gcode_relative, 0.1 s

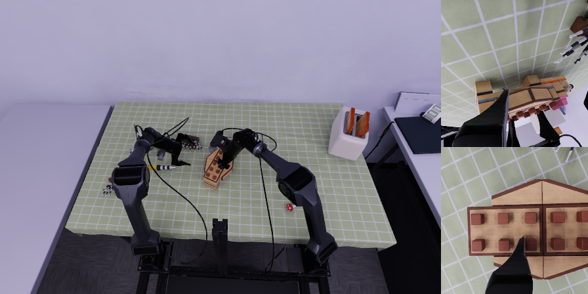R 379 39 95, 15 32 -94, 91 -41 1, 77. L 402 200 100, 17 -62 -77, 94 -14 32, 91. Camera -195 18 1016, 57 4 -82, 3 -100 -2

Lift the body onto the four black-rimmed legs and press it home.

T1 G91 G1 X0.0 Y0.0 Z0.0 A0.0 B0.0 C0.0 S35.7
T2 G91 G1 X0.0 Y0.0 Z0.0 A0.0 B0.0 C0.0 S90.8
